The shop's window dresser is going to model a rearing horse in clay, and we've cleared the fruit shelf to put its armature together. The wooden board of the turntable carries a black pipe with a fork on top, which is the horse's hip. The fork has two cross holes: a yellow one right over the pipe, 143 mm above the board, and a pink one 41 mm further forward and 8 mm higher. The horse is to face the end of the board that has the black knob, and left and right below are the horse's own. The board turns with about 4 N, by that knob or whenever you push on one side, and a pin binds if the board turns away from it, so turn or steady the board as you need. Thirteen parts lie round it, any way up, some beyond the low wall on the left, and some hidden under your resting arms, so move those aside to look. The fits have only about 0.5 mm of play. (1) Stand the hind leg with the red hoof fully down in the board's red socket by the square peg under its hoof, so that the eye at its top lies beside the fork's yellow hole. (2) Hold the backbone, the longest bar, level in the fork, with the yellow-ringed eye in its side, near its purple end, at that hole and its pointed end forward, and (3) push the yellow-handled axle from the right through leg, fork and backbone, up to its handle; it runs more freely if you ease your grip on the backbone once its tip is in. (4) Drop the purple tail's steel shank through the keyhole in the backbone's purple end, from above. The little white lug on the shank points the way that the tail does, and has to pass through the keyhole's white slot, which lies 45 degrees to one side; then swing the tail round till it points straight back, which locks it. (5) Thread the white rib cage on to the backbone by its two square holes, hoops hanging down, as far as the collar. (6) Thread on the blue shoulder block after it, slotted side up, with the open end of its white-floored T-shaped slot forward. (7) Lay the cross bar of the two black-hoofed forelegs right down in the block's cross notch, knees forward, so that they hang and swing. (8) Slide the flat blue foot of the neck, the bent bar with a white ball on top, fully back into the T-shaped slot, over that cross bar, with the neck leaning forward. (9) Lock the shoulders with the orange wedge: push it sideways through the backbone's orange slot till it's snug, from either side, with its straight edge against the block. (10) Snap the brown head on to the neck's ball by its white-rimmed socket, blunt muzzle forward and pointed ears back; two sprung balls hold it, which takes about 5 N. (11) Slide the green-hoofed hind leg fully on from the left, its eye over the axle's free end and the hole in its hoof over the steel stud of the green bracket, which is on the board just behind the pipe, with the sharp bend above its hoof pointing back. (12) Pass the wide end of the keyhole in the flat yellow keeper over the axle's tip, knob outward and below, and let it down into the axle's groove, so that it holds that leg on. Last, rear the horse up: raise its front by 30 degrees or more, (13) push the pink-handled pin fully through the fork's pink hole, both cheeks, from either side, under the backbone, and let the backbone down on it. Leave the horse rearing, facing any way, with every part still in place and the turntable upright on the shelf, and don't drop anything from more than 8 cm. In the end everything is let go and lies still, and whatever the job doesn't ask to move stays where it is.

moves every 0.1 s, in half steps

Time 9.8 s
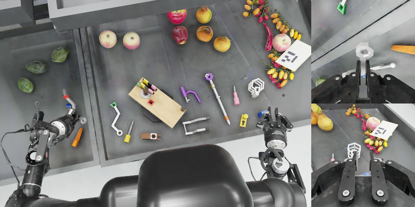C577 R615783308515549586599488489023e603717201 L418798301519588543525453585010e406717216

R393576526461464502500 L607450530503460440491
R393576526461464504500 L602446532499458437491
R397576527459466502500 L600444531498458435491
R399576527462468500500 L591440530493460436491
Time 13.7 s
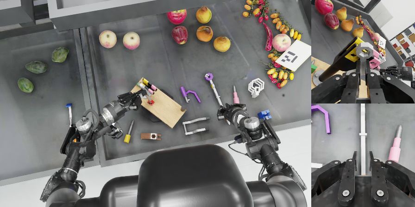C577 R577816318483585549594498535023e599725236 L488772323575526561441568543010e426728228

L502514500e485490516
L500516500
L500516500
L500510498
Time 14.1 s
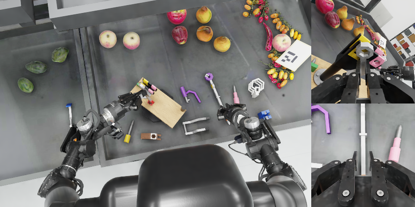C577 R577816318483585549594498535023e599725236 L488774323575526561441568543010e424727230

L500506498
L500504498e491496505
L502504498e491496505
hold
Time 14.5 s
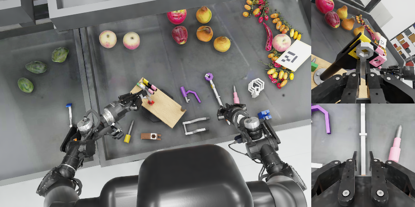C577 R577816318483585549594498535023e599725236 L488775323575526561441568544010e424727231

hold
hold
L500504500
L500506500
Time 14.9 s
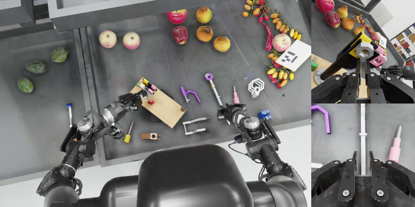C577 R577816318483585549594498535023e599725236 L488775323575526561441568543010e424727231

L500510500
L500512500
L500514502
L500514502500498500491e496494514
